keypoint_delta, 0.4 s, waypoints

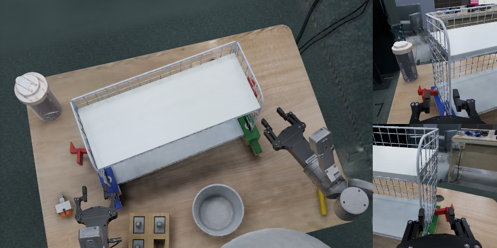R 210 1038 353, -57 13 81, 81 -5 58, 40. L -206 1036 178, -14 14 98, 99 4 14, 39. Camera 1217, 0 95 31, 100 0 0

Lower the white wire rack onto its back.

R486513489506474511518475508 L516512503488476504481476494
